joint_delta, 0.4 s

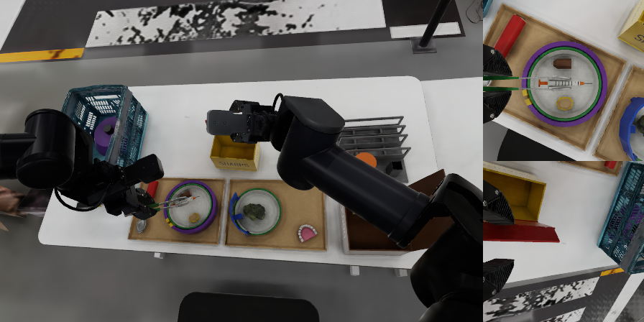R joints -48 -42 65 -100 -4 30 28, 559 -63 190, 50 52 -69, 84 -10 53, 42. L joints -97 42 -120 -113 91 59 11, 346 170 125, 3 -7 -100, -93 -38 0, 18. Camera 143 -205 858, 41 16 -90, 4 -99 -16

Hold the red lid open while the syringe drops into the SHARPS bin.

R473522494552483491544499 L500500500500500500500482
